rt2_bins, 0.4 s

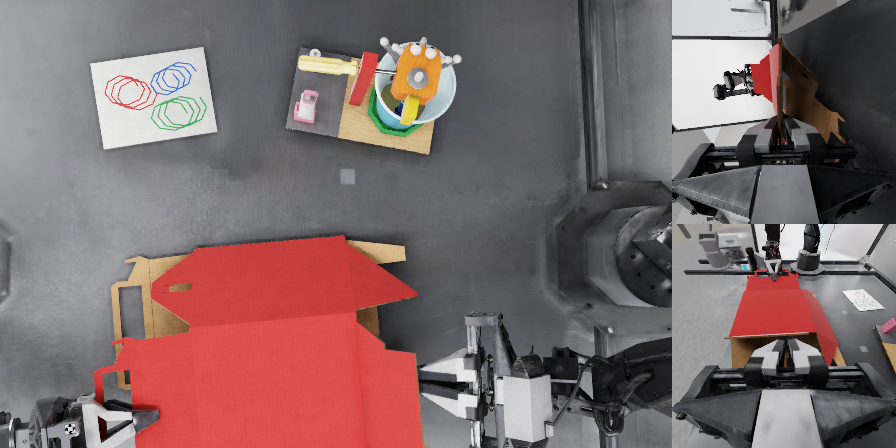R -133 -140 136, -1 92 -40, 100 2 3, 0. L -177 158 91, 9 -98 -18, 0 18 -98, 2. Camera 1 -9 867, 6 -7 -100, -2 -100 7

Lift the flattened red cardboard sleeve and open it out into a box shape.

0 127 148 133 129 128 129 197 129 128 128 128 128 128 255
